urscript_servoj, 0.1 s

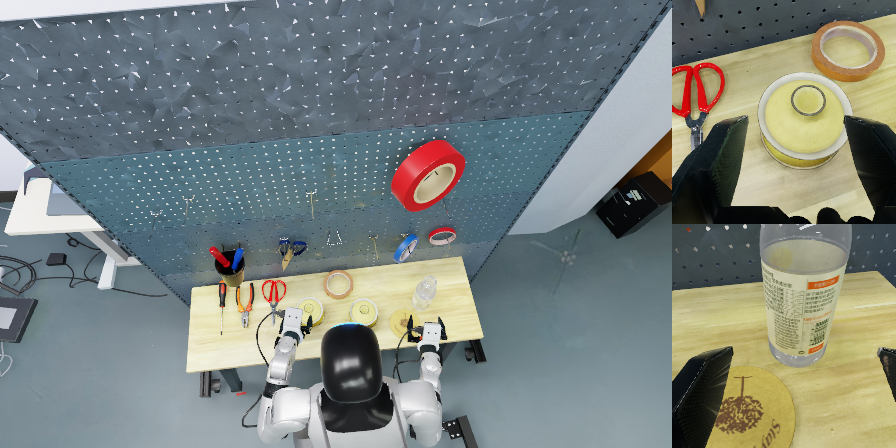R joints 1 -7 -12 17 12 -14 9, 269 -251 84, 95 -12 -28, -12 -99 0, 82. L joints -7 23 -1 -33 -19 54 -2, 286 142 129, 79 -19 -58, -23 -97 -1, 57. Camera -92 25 1321, 51 -1 -86, -5 -100 -2
servoj([0.0172, -0.1295, -0.2043, 0.2961, 0.2131, -0.2460, 0.1629]) # right
rq_move(0) # right
servoj([-0.1237, 0.3940, -0.0223, -0.5694, -0.3396, 0.9500, -0.0263]) # left
rq_move(78) # left

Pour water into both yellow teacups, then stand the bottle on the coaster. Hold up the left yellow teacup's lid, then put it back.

servoj([-0.1544, 0.3791, -0.0570, -0.5543, -0.3294, 0.9468, -0.0206]) # left
rq_move(82) # left
